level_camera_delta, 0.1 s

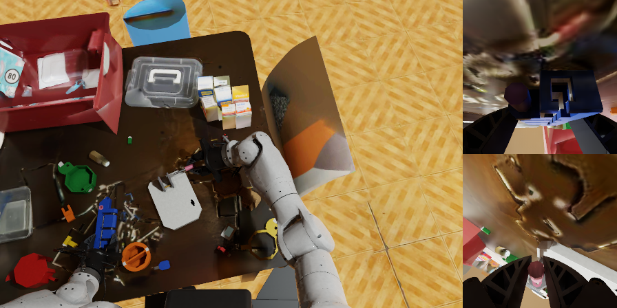R -151 1140 424, -79 61 1, 37 49 -79, 14. L -417 1178 206, 0 63 78, -100 0 -1, 58. Camera 1194, -1 92 38, 100 1 0

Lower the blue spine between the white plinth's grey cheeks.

R500500500500500500486 L499496500500500500459
